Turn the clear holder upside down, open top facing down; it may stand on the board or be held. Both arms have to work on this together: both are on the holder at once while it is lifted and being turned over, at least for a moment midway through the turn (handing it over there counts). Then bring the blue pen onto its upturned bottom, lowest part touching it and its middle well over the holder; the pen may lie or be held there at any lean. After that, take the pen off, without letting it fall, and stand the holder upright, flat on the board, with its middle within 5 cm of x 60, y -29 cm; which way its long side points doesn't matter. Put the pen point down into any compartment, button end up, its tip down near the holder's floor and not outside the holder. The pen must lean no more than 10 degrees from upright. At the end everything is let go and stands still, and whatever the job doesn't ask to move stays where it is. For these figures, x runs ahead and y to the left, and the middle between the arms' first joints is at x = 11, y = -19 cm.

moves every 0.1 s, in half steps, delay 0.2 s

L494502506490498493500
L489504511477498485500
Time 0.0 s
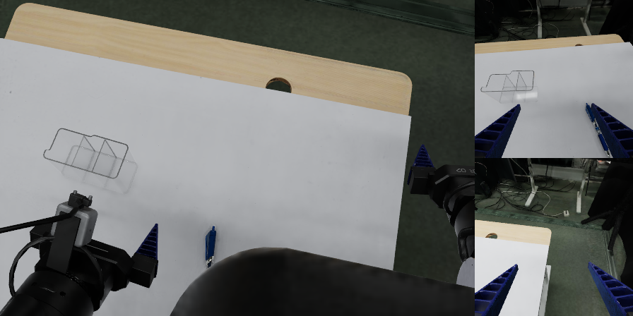C572 R578694316508558581600496494104e561659196 L458696293528557577595497468103e420633179

L476500526458494477500
L468502532442490469500
L461496548440486472500
L453504551436480476500
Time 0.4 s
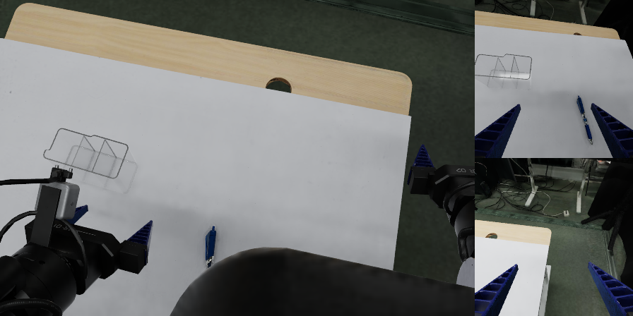C572 R578694316508558581600496494104e561659196 L456698294536570562593474476103e409637191

L447508555437474480500
L444510560435470484500
L440512562437462490500
L440514564439458494500
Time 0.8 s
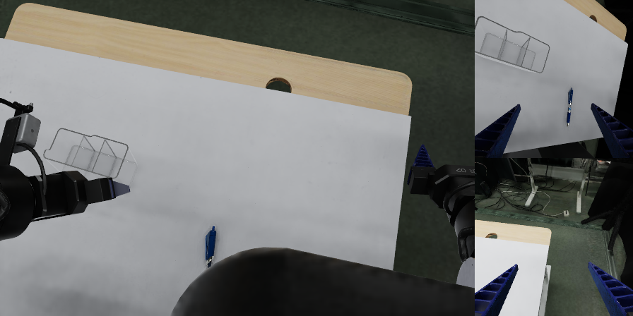C572 R578694316508558581600496494104e561659196 L447699302543585529587452509103e396641222

L444518560442452500500
L444520560444446503500
L447522555450442507500
L451524551455438511500e524464593
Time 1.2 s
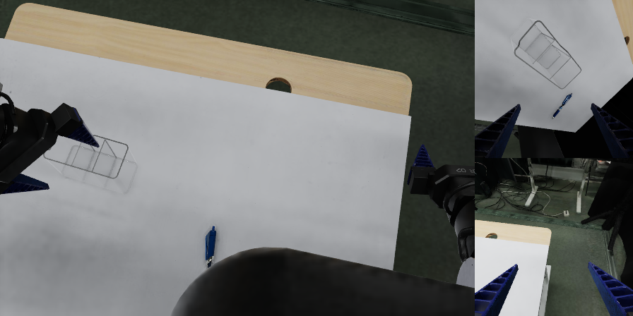C572 R578694316508558581600496494104e561659196 L435703314541591504575464556103e397639249

L461526542461442512500e523466575
L464528536467444514500
L479528521479460511500
L495524512488478507500
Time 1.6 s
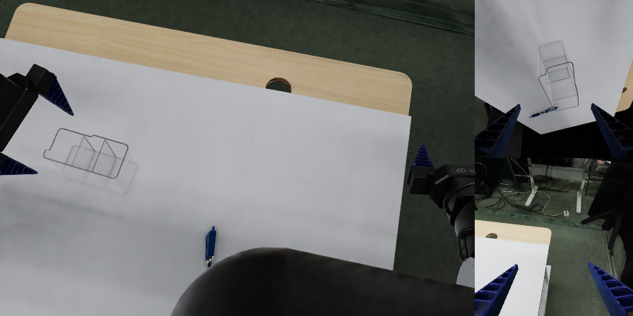C572 R578694316508558581600496494104e561659196 L426708324535593492544491589103e402633267

L500516502494490502500
L500504502
L500502500
hold
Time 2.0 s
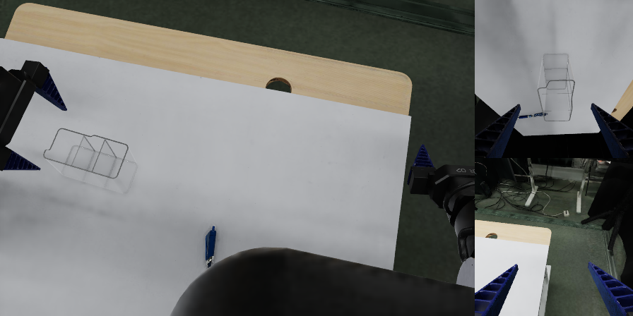C572 R578694316508558581600496494104e561659196 L424711326533594489530500595103e406632272

hold
hold
L506508500500500500489
L510518499500500500489
L518536495500500500493
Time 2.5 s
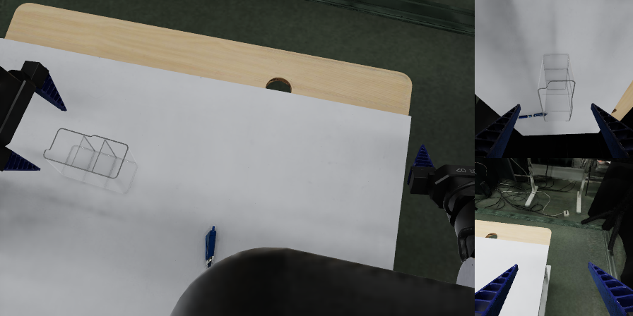C572 R578694316508558581600496494104e561659196 L425712326533594490530500595102e406632272

L524548495
L524552493
L520550493
L512536495
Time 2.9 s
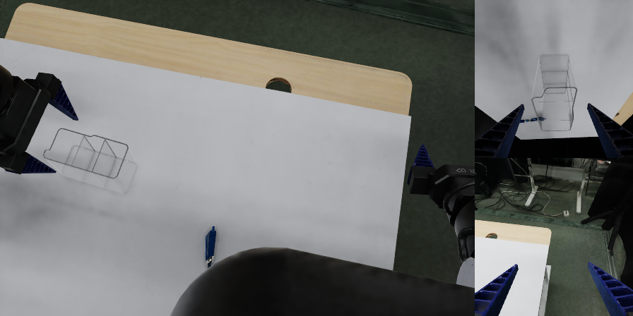C572 R578694316508558581600496494104e561659196 L429719325533594490530500595093e409634272

L506522496
L502508500500500502460
L502504498500500502460
L500502498500500500470
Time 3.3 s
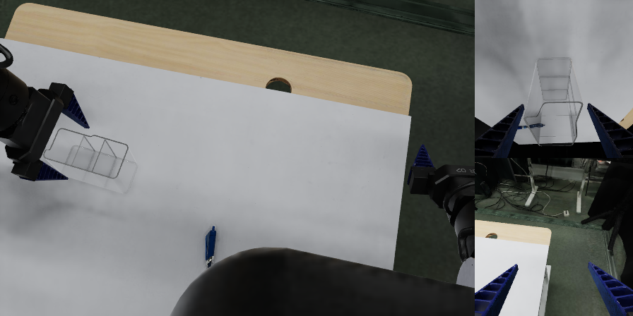C572 R578694316508558581600496494104e561659196 L431725325533594490530500596087e413636274

L498502498500500500489
L498502498500500500490
L498502498500500500490
hold
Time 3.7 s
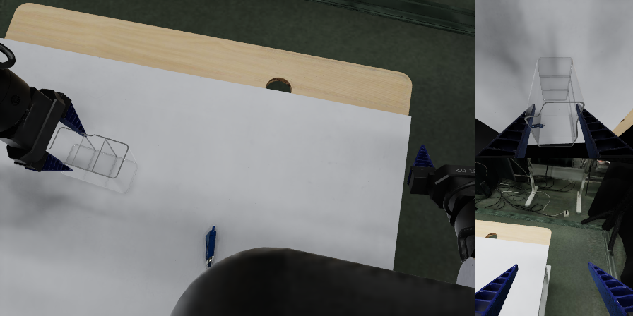C572 R578694316508558581600496494104e562659196 L431725325533594490530500595061e412636273

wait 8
R488496497502492492500 L498480498
R476492495503482486500 L498460498
R455484489506466472500e554482465 L523424509505504490490
R441478486510456459500e568476460 L547400517513510479490
R423476483511452455500 L570406526524516464490
R415474483513454457500 L584424527531520456490
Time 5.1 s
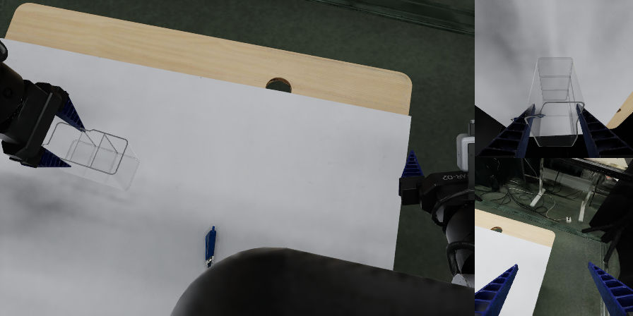C572 R572691315502554584597480510104e567657192 L434715325537592491531497595061e409636270

R411472481513456457500 L596440524535518454490
R409472482515458457500 L602446528537516454490
R407470486518458459500 L604450528537514458490
R405474486520460459500 L606452528538512460490
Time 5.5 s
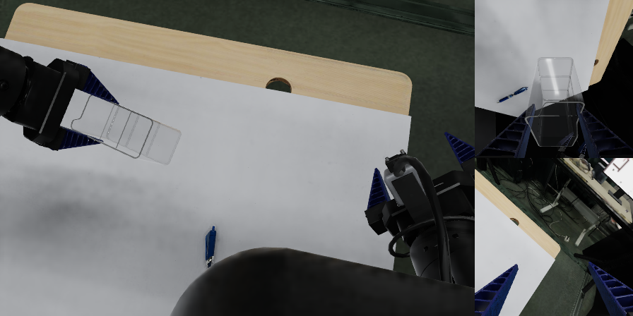C572 R556685312491547588578448536104e573654186 L452701330563577503538465586061e408639265

R405474490522462459500 L608456525540510459490
R405476490522462459500 L608460525542508459490
R412478497525464454500 L606464522544504459490
R414480503527464454500 L605464520545502457490
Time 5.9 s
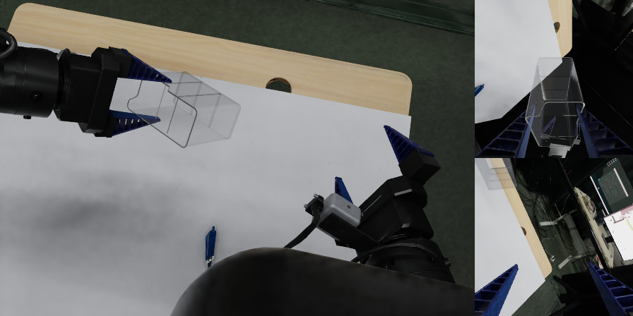C572 R537679309479538590545422544104e574653184 L475692335584553516530432567061e416646263

R419488511525468458500 L593468512546500459490
R427492521526470460500 L581472509544496461490
R449500523517482477500 L556480501528496474490
R470504526507492490500 L536486492515496485490
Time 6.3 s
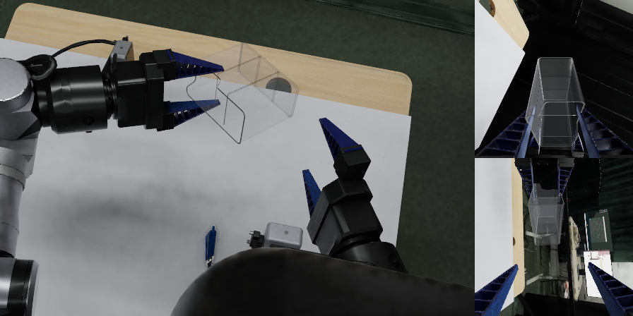C572 R520676311468529590507406533104e574654188 L495685338595519527507408538061e428652260

R487504515e501504524 L514488497508498494490
R496500504e507500512 L504494500e494500498
L498494504
hold
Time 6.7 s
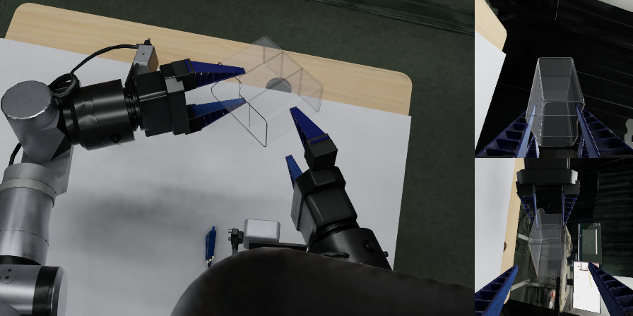C572 R515676314464527589498404528104e573656194 L501683337595507530498404529061e434654259

hold
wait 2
R495504510500500500488
R491508519502502500488
R482514537500502500493
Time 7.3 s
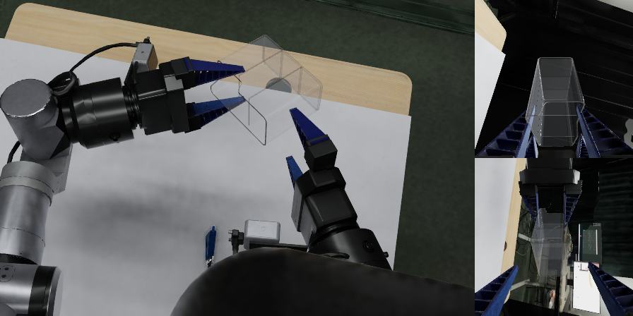C572 R515676315464527589497404528101e573656195 L501683337595507530498404529061e433654259

R477518551e481512555
R475518558
R477518551
R484512537
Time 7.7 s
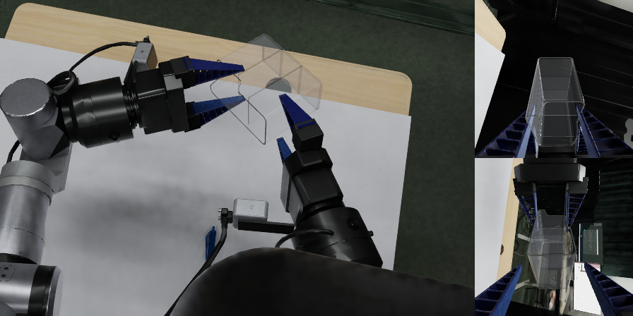C572 R511679323465527590497404528092e570658202 L501683337595507530498404529061e433654259

R491508525
R495504510500500502460
R496500504500500502460
R500500502500500500472e509498509
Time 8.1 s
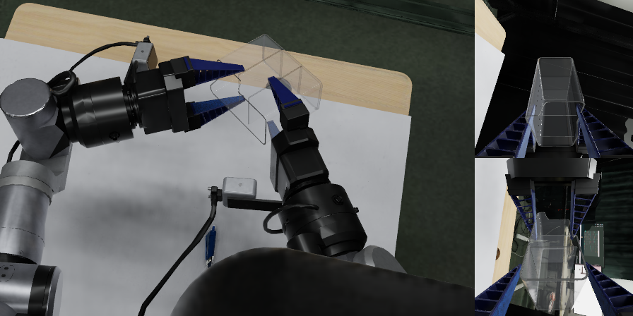C572 R508681329465527590497404528085e567659209 L501683337595507530498404529061e433654259

R500500502500500500489e511498509
R500500502500500500489
R500500500500500500489
hold
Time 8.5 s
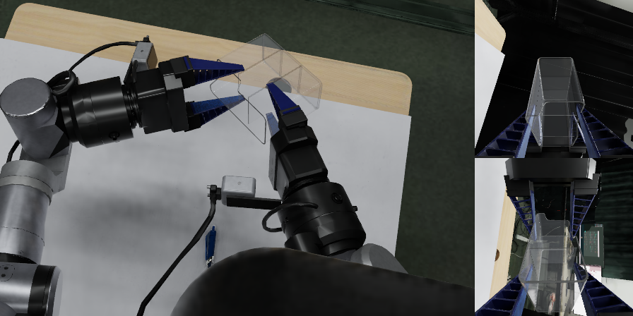C572 R508681329465527590497404528062e568659210 L501683337595506530498404529061e433654260

hold
hold
L502500498500500500531
L500500498500500500531
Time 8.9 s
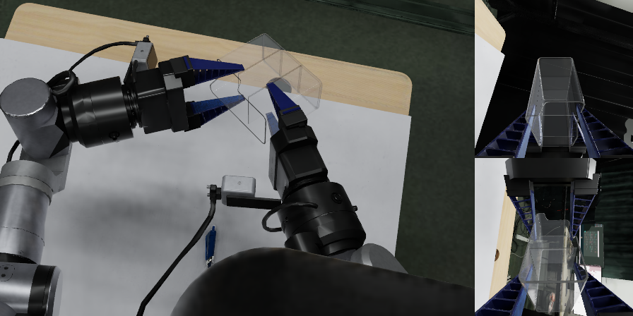C572 R508681329465527590497404528062e568659210 L501683337595506530498404529061e433654259

L480500493500500500522
L459498488500500500505
L418500477500500506500
L392500465499500510500
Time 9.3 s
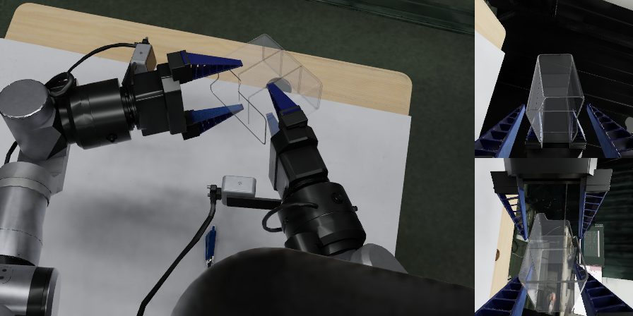C572 R508681329465527590497404528062e568659210 L499683336596506529498404528091e431654258

R510498497505502488490 L417522453498510538500
R520498493509504475490e508498496 L461542446496522564500e422480471
R533496482513508455490e507498488 L494548440498530570500e433474492
R545490477518510437490 L502558434498532570500
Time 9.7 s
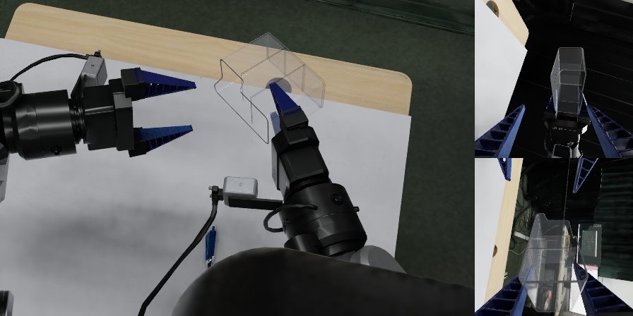C572 R510681329468527591491404526062e568659209 L483687328594526523518407531091e420653252

R556490470518508435490 L510564433496532566500
R564492468518506433490 L514564433494534564500
R572492466522504433490 L520568433492536563460
R572490462524502434490e557478478 L520570435492538563460
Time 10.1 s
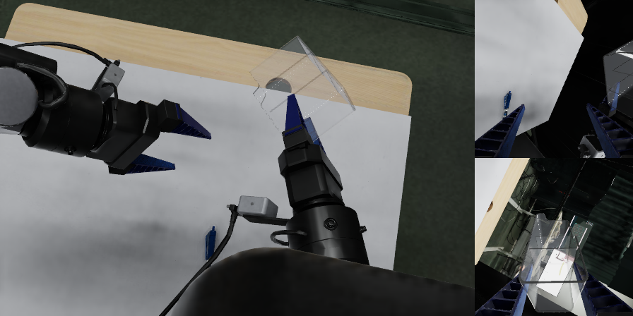C572 R520679325486525596451414515061e571658205 L482700315571570502567430525091e412648255

R578494461526500436490e567472484 L520570439488538561462
R574490465532496436490 L520570441486538559481
R570496466536496438490 L515570449485536555492
R566500466538496440490 L511568453483534551500
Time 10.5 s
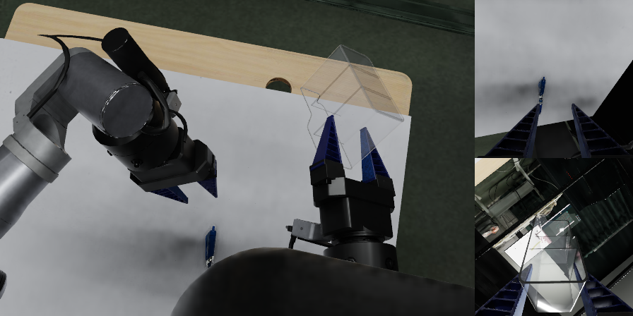C572 R536675318495509599416445501061e580654201 L485715301531593481595470507045e423646267

R555498475541498445490 L506554470488520533500
R549496479541502449490 L501538482495508516500
R531500486528502466490 L496520494498502506500e509488513
R520504493517502479490 L504506498e499486516
